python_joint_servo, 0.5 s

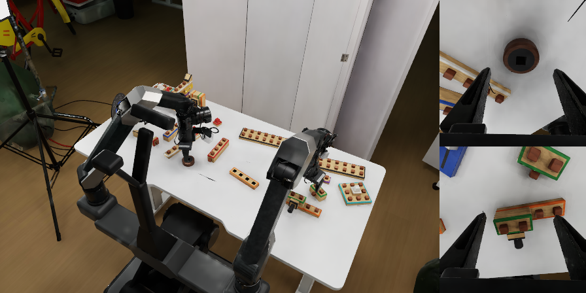R joints -4 122 -95 55 -1 7, 379 -360 98, 15 -3 -99, -18 -98 0, 80. L joints -35 131 -101 61 -1 27, 314 113 63, 1 0 -100, -88 -48 -1, 77. Camera -457 -517 1042, 61 38 -69, 53 -85 0
right.servo_j([-0.066, 2.135, -1.653, 0.967, -0.024, 0.121])
right.gripper.move(0.080)
left.servo_j([-0.604, 2.285, -1.767, 1.068, -0.009, 0.471])
left.gripper.move(0.077)

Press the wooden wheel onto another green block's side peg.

right.servo_j([-0.103, 2.293, -2.018, 1.168, -0.056, 0.320])
left.gripper.move(0.078)
